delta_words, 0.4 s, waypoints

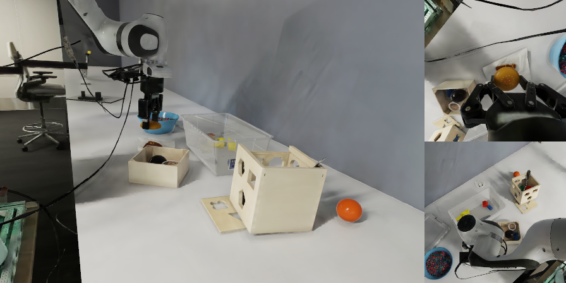R -196 266 963, -4 100 0, 22 1 98, 70. Camera 356, 2 31 95, 100 -5 0

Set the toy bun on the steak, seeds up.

R right 5 down 48 away 9 tipright 2 close 40
